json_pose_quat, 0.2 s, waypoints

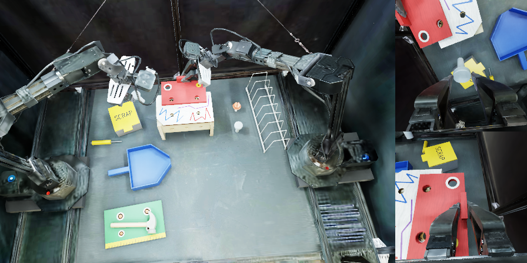R 320 -5 164, 1 79 -61, 100 -1 0, 10. L 215 158 241, 11 -20 -97, -94 31 -16, 31. Camera -287 -20 983, 42 -2 -91, -9 -100 -2
{"right": {"position": [0.320, -0.005, 0.164], "rotation": [0.310, -0.638, -0.631, -0.315], "gripper": 0.010}, "left": {"position": [0.215, 0.158, 0.241], "rotation": [0.015, 0.576, -0.809, 0.113], "gripper": 0.031}}

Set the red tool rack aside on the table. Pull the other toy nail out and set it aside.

{"right": {"position": [0.319, -0.004, 0.164], "rotation": [0.309, -0.635, -0.634, -0.315], "gripper": 0.000}, "left": {"position": [0.223, 0.162, 0.237], "rotation": [0.028, 0.660, -0.743, 0.112], "gripper": 0.000}}
